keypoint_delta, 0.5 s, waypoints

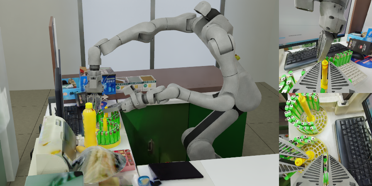R -254 747 1723, -2 97 -22, -100 -3 -5, 14. L -187 731 1727, -89 37 26, 28 0 96, 19. Camera 839, 0 34 94, 100 0 0

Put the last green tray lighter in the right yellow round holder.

R500463506518499500485499498 L500500500499500495502500505
